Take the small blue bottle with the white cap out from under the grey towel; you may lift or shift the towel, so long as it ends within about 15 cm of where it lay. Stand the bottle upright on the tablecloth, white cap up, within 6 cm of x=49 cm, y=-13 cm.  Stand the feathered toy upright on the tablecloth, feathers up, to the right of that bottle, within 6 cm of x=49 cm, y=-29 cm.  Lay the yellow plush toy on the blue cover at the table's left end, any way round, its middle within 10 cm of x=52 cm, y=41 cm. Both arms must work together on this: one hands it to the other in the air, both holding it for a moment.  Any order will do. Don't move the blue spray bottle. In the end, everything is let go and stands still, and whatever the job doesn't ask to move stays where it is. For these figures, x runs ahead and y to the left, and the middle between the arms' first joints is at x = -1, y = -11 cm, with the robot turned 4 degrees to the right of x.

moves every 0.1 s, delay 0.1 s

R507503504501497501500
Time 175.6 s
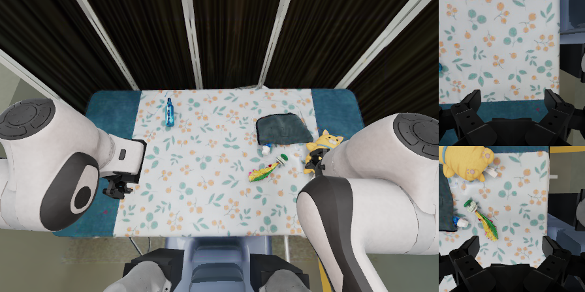C569 R564638274503600501497501400085e560555155 L443639281501600501492501400085e434555162

R513506509503493502500
R528514519506487503500
R538519526508482504500
R547524532510479505500
R549525535511476506500
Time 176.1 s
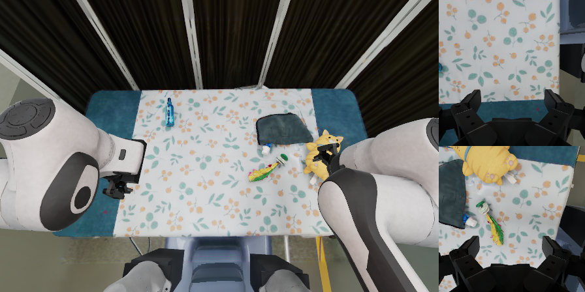C569 R576644283496599511519512403085e564553161 L443639281501600501492501400085e434555162

R548528535510477506500
R546529534509478506500
R544534534509480505500
R541536532509483505500
R525523520505490503500
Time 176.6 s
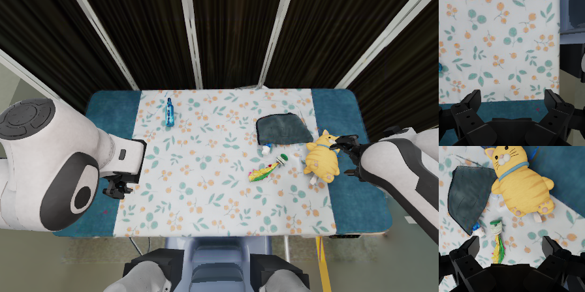C569 R600660299480595523553531421085e574548185 L443639281501600501492501400085e434555162

R522521518504491503500
R513512513504492503500
R528525517504491503500
R517518515503492502500
R524523520505491502500
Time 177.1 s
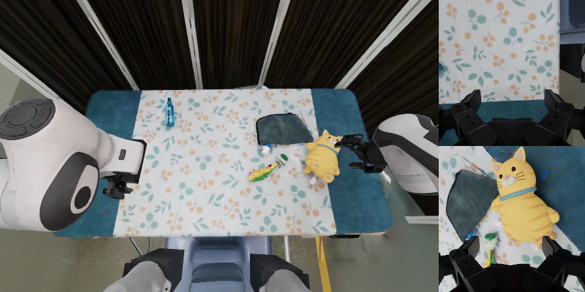C569 R612671307471592526564539434085e572550211 L443639281501600501492501400085e434555162

R529527520506488503500
R528525518505490504500
R519517515503493502500
R503502509502497501500
R500499502
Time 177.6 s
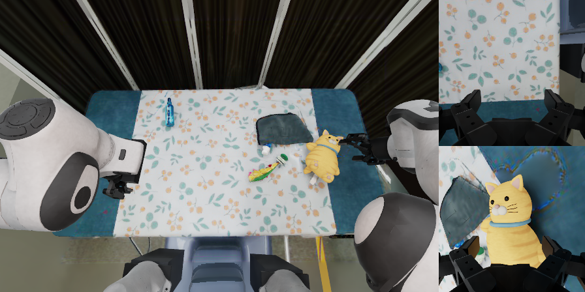C569 R623682315464589527572545448085e569560236 L443639281501600501492501400085e434555162

hold
hold
hold
hold
hold
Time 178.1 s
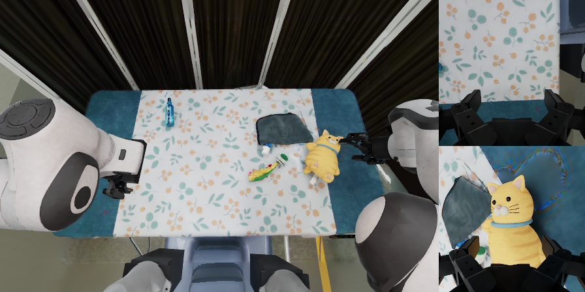C569 R623682315463589527572546448085e569560236 L443639281501600501492501400085e434555162

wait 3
R499504502
R497508504
R494517507
R492523510
R490529512500499499500
R490531513
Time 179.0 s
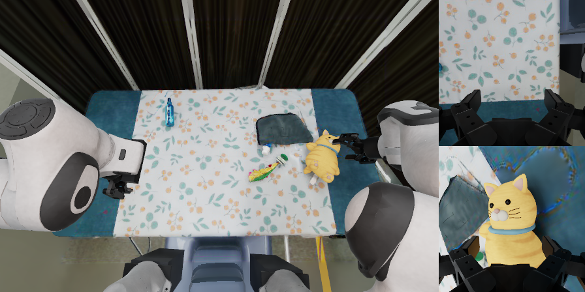C569 R620689318463589527572546448085e569564241 L443639281501600501492501400085e434555162

R490528511
R491524509
R494517506
R495513505
R497508503
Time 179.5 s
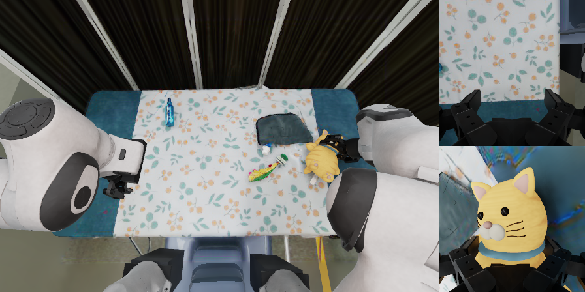C569 R615702323463589527572545448085e568570249 L443639281501600501492501400085e434555162

R498505502
hold
hold
hold
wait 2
R500499500500500500460 L500500500500500500475
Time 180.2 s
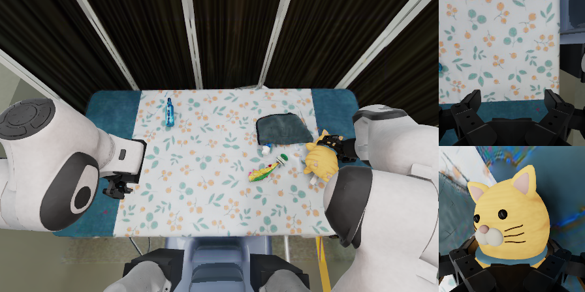C569 R614704323463589527573545448085e568572250 L443639281501600501492501400085e434555162

R500499500500500500460 L500500500500500500475
R500499500500500500460 L500500500500500500478
R500499500500500500460 L500500500500500500487
R500499500500500500460
R500499500500500500460
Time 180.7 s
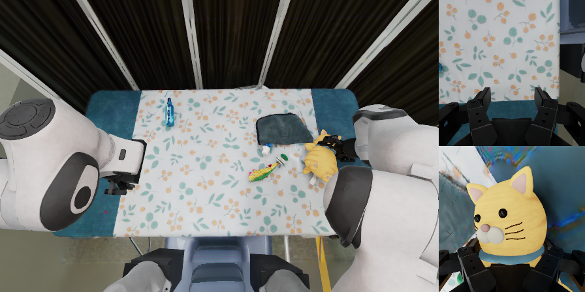C569 R614704323463589527573545448072e568571250 L443639281501600501492501400059e434555162

R499493500
R499487500
R493474499
R488465499
R474458500
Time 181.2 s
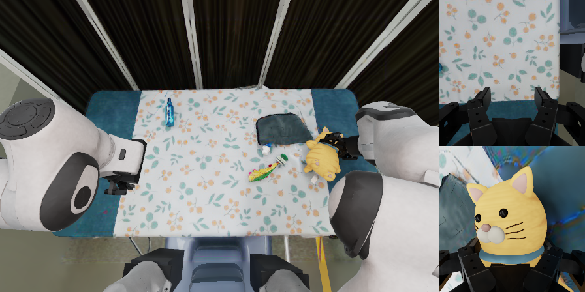C569 R612697324463589527572546449072e567567245 L443639281501600501492501400059e434555162

R465458501500499499490
R452464501499497499490
R446469501
R442479502499497499490 L501500501
R440487503500496499490 L501500503500500499500
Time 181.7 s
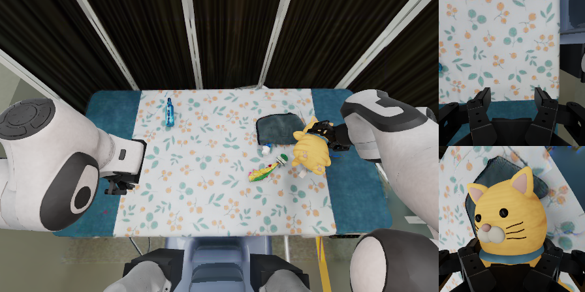C569 R590677325462589526575546451072e563555228 L443639281501600501492501400059e434555163

R437497503499496499490 L505504511499502495500
R437499505499497499490 L509508519497503491500
R436500504500496500490 L513514531496505486500
R436499504500496500490 L516515538495506484500
R436500505500497500490 L518516542495506482500
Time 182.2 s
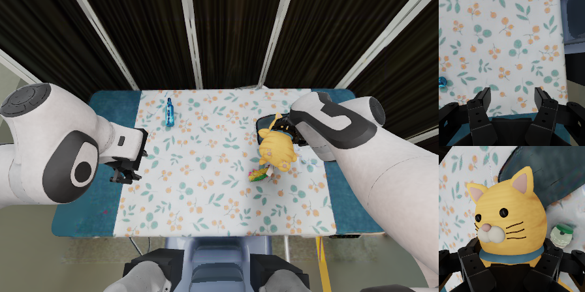C569 R555675327461589522579545458072e558552221 L446643290515599497487499401059e432550176

R435499506500496499490 L518516542495507482500
R435500506500496499490 L519515542495507482500
R437500507500496500490 L518515541495507482500
R436501507500496500490 L518514542495507482500
R435500507499497500490 L517515542495506482500
